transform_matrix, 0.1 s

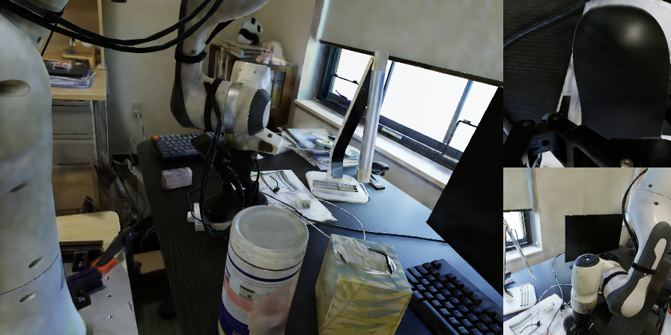R 398 273 30, 0 -1 -100, -8 100 -1, 88. Camera 91 -337 467, 44 79 -43, 89 -43 13
matrix: -0.997 -0.076 -0.003 0.398 -0.076 0.997 -0.009 0.273 0.003 -0.009 -1.000 0.030; gripper: 0.088

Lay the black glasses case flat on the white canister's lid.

matrix: -0.997 -0.073 -0.004 0.400 -0.073 0.997 -0.007 0.274 0.005 -0.007 -1.000 0.026
